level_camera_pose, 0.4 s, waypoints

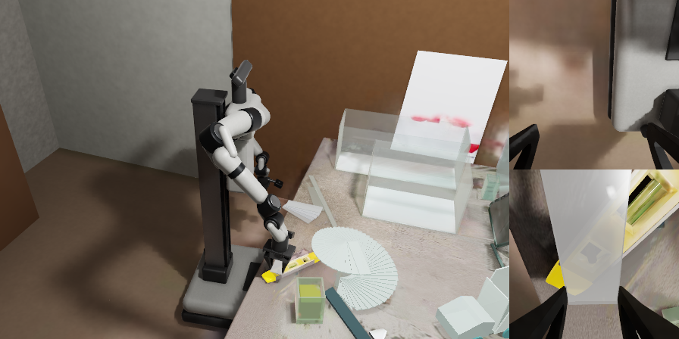R 80 1200 1140, -6 99 -12, 92 1 -39, 43. L 43 1527 1982, 1 100 0, -20 0 -98, 89. Base. Camera 1249, 0 56 83, 100 0 0
R520800535494599488592501461043 L511882746501600500480500402089 B500500500

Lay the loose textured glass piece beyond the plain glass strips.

R525800545498599487600502502000
